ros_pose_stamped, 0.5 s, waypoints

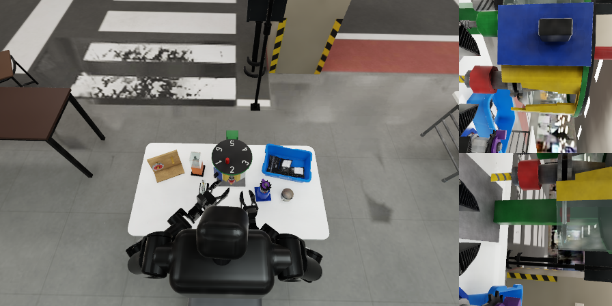R 417 -118 120, 98 16 -11, 16 -99 2, 37. L 434 7 181, 72 -69 0, -69 -72 1, 55. Camera -106 -16 1473, 51 0 -86, 2 -100 1
right_pose: {position: {x: 0.4168, y: -0.1183, z: 0.1201}, orientation: {x: -0.742, y: -0.065, z: -0.666, w: 0.047}}
right_gripper: {position: 0.0367}
left_pose: {position: {x: 0.4342, y: 0.0071, z: 0.1813}, orientation: {x: 0.658, y: -0.262, z: 0.655, w: 0.265}}
left_gripper: {position: 0.0554}

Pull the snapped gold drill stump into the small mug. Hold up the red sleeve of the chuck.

right_pose: {position: {x: 0.4430, y: -0.0618, z: 0.1370}, orientation: {x: -0.709, y: -0.283, z: -0.598, w: 0.245}}
right_gripper: {position: 0.0356}
left_pose: {position: {x: 0.4343, y: 0.0069, z: 0.1817}, orientation: {x: 0.658, y: -0.262, z: 0.655, w: 0.265}}
left_gripper: {position: 0.0555}
